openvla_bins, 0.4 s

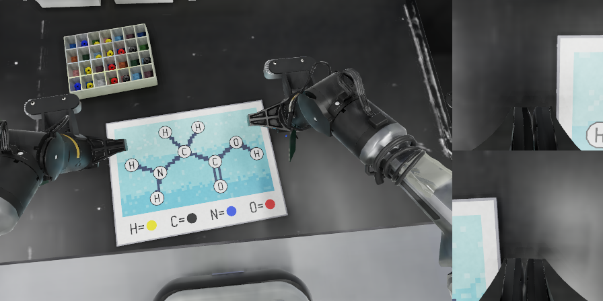R 110 -62 637, -10 0 100, 98 -16 10, 0. L -250 5 604, -8 0 100, 98 -16 8, 0. Camera 632, 4 -27 -96

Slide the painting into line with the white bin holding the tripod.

127 131 140 129 128 128 0 127 132 140 128 128 127 0
